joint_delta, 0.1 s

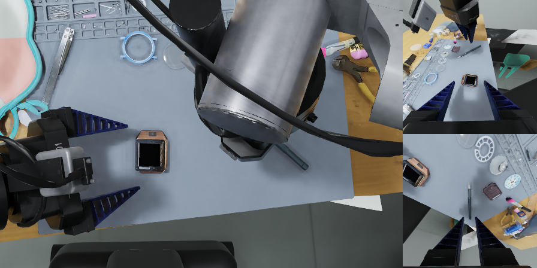R joints -104 -50 95 -101 -105 84 -69, 308 -163 71, -16 -18 -97, 76 -65 0, 29. L joints -37 73 -62 -129 83 17 122, 269 12 61, 17 -86 -49, -98 -20 1, 74. Camera 299 -6 707, 0 -11 -99, 0 -99 11

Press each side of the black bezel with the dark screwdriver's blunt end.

R510496478498507517502501 L499506504492499500497501
